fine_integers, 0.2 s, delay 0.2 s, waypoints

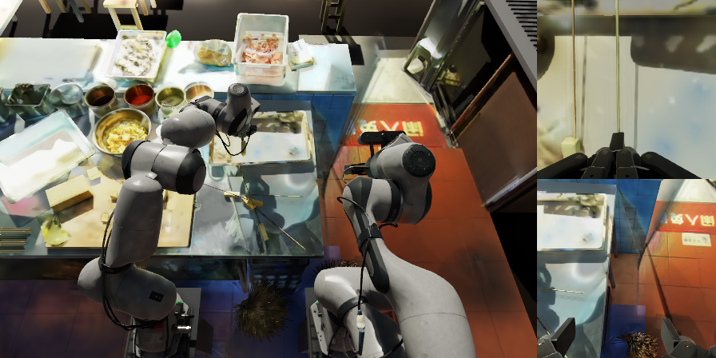R 350 -356 397, 48 0 -88, 4 -100 3, 89. L 710 49 80, 16 1 -99, 7 -100 0, 2. Camera -184 -33 1255, 50 -2 -86, 0 -100 3
35034,-35630,39717,30264,659,7803,8867,71047,4881,8034,-31281,-1056,-2586,214

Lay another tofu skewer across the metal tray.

35033,-35631,39718,30263,658,7802,8872,71969,5370,5079,-31250,-925,-2820,168
